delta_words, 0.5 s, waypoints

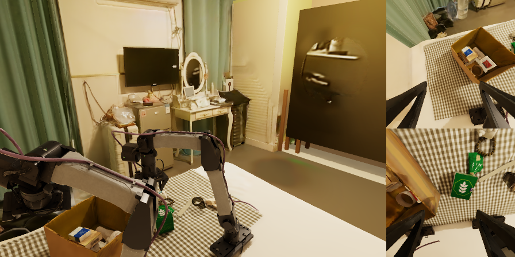R -177 563 835, -1 100 6, 84 -2 54, 89. L -414 410 530, -40 76 51, 86 13 49, 89. Camera 772, 0 32 95, 100 0 0

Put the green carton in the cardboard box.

R right 37 down 120 away 32 tipnear 4 cw 13 tipright 1 open 1 L right 0 tipaway 0 open 1
